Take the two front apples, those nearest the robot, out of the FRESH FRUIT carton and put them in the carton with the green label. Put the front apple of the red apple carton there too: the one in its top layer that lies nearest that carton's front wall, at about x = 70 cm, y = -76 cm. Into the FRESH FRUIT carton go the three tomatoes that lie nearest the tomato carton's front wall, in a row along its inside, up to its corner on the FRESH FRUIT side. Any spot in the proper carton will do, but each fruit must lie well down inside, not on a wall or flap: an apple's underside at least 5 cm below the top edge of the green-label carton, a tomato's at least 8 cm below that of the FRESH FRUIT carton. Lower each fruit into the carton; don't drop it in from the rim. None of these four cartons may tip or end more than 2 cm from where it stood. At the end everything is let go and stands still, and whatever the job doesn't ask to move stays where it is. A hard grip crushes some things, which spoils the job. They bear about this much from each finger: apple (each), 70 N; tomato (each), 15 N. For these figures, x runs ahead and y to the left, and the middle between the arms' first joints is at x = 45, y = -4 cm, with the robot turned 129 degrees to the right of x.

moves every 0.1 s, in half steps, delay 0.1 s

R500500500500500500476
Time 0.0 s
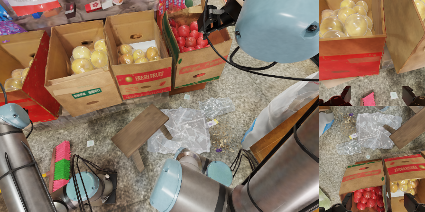C559 R542574343497588548400499495087 L358649328498587548600498508088

R500500500500500500476
R500500500500500500476
hold
R500500500500500500484
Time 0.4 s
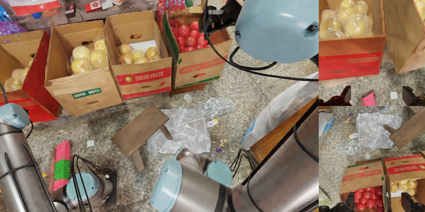C559 R542574343497588548400499495073 L358649328498587548600498508088

hold
hold
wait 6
R501506506498506501500 L509496504498500500500
R501510513497514505500 L520492511496498501500
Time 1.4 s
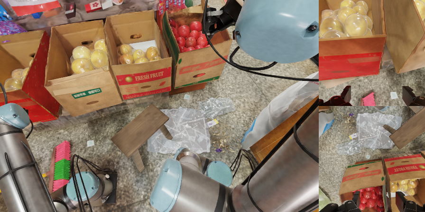C559 R542574343497588548400499495064 L358649328498588548600498508088

R504516519494520507500 L529488515494498501500
R505520524494524509500 L535484518492498500500
R504522526494526509500 L538482521492498500500
R504522526493528511500 L540480522491498502500
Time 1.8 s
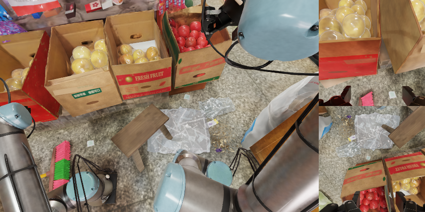C559 R542575344498588547400497502064 L361648330497589546600499509088

R504522526491528510500 L540480522491498502500
R504522528491528510500 L540480522491498502500
R504524528491528510500 L540480522491498502500
R504524528491528510500 L540480522492498500500
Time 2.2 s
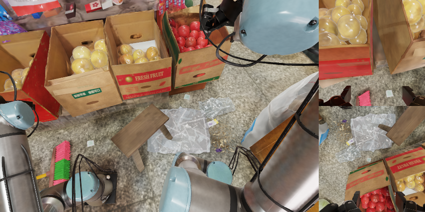C559 R542578347499590544401493513064 L365646332496590543600500510088

R502524527491530510500 L542480522490498500500
R502524527494530509500 L542482522490498500500
R502524525494530509500 L542482522489498502500
R504522526494528509500 L540482522489498502500
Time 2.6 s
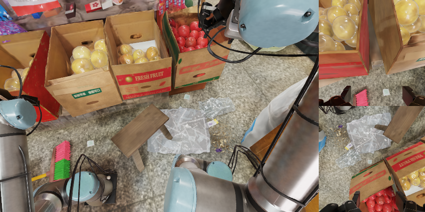C559 R543580350501591541404489526064 L370644335496592539599500511088

R504522526492528508500 L540482522491498502500
R504522528491528510500 L540482522491498502500
R504522528491528510500 L540482522491498502500
R504524528493528511500 L542482522492498500500
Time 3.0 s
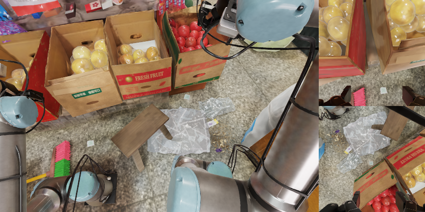C559 R543583353502592538408487537064 L375642337495593535599501511088

R504524528493530511500 L542482522492498500500
R504524528494530509500 L542482524492498500500
R504522528494530509500 L540482524489498502500
R502522527492528508500 L540482524489498502500
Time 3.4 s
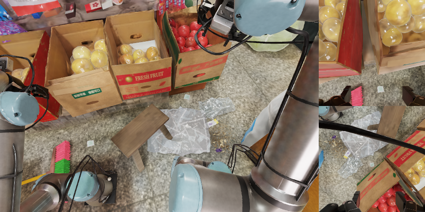C559 R544586356502593535414484548064 L380639340494595532599502512088

R502522527492528508500 L540482524489498502500
R502522527492528508500 L542482522491498502500
R502522525494528509500 L542482522492498500500
R502522525494530509500 L542484524492498500500
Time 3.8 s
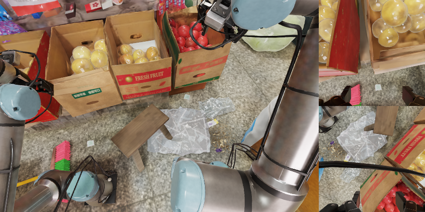C559 R544588360503595532421483559064 L385637343494596528599503513088

R504522526494530509500 L542484524492498500500
R504522528494530509500 L542484524491500502500
R504522528494530509500 L542484524491500502500
R504522528494528507500 L542484524491500502500
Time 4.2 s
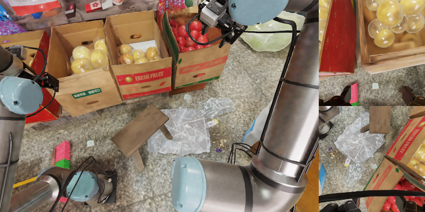C559 R544591363503596529429481568064 L390636346493597524599504514088

R504522528494528507500 L542484524493500503500
R502522527494528507500 L542486524494500501500
R502522527494530507500 L541486526494500501500
R502522527494530507500 L541486526494500501500
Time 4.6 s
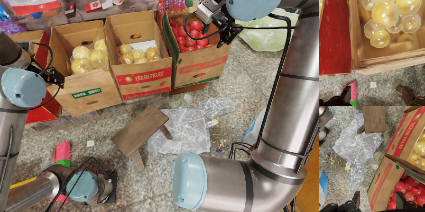C559 R545593366504596527439481577064 L394634348492597521599505513088

R504522528494530507500 L541486526493500503500
R504522528494530507500 L539486526493500503500
R503522530494528507500 L539486526493500503500
R501522529494528507500 L539488526493502503500
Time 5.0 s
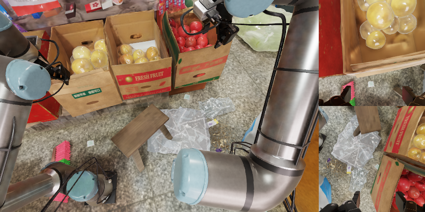C559 R545596369504597524449481584064 L399632352492598519599506513088

R501522529494530507500 L541488526494502501500
R501520529494530507500 L541488526494502501500
R501520529494530507500 L541488528494502501500
R504518528495530505500 L541488528494502501500
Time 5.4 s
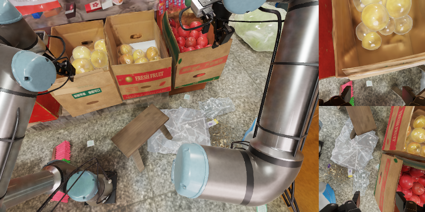C559 R545598372504598521460482590064 L404631355491598516599507512088

R504518528495530505500 L541490528493502503500
R504520528495530505500 L541490528493502503500
R502520527495530505500 L541490528495502503500
R502520527495530505500 L541490528
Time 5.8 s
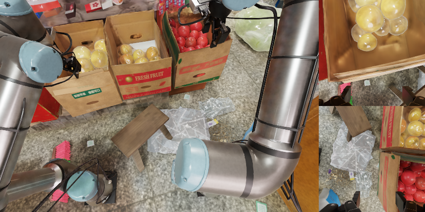C559 R546601375504598519472483595064 L409630358491599513599508511088

R501518529495530505500 L541490528496502501500
R501518529495530505500 L541492528496504501500
R501518529495530505500 L541492528496504501500
R502518527495530503500 L543492528496504501500
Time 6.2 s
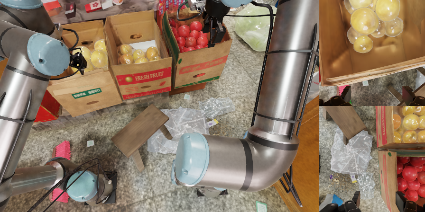C559 R546603379504599516485485598064 L413629361490599512599509510088

R502518527495530503500 L542492530496504501500
R502518527495530503500 L542492530496504501500
R501518529495530503500 L540494530496504501500
R503518530495530503500 L540494530497504503500
